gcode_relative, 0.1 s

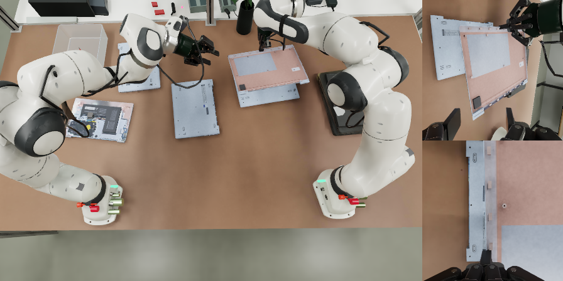R 619 -229 219, -13 0 -99, -98 -17 12, 2. L 468 4 368, -1 -81 -59, 11 -59 80, 56. Camera -151 20 1221, 31 0 -95, -3 -100 -1

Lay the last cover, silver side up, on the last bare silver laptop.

T1 G91 G1 X0.2 Y0.5 Z0.3 A0.3 B0.0 C-0.7 S0.1
T2 G91 G1 X-1.5 Y-2.6 Z0.2 A-0.1 B-0.2 C-0.1 S55.8
